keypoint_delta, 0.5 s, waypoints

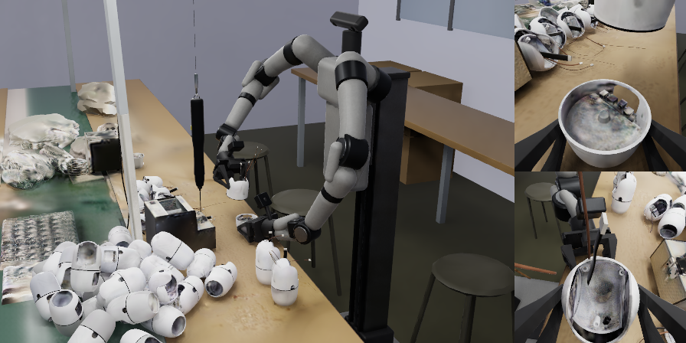R -62 721 1846, 36 45 -82, -88 -11 -45, 67. L -29 830 1772, -68 23 69, 71 0 70, 68. Camera 857, 0 34 94, 100 0 0

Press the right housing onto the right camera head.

R524512457485472473494487498 L500500500494500494506500506
